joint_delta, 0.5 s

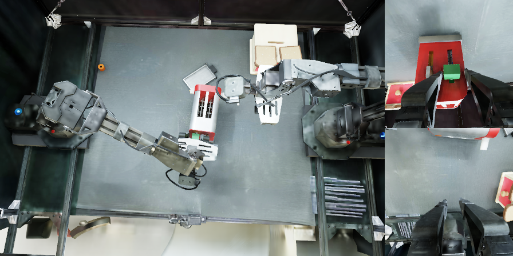R joints -1 -14 11 1 87 0, -2 -170 259, 0 9 -100, 100 -1 0, 17. L joints -21 31 -10 30 80 66, -52 7 101, 51 -5 -86, 10 99 1, 34. Camera -277 1 1035, 26 2 -97, 4 -100 -1

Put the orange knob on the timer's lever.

R500500500500500500499 L469473437494586523501
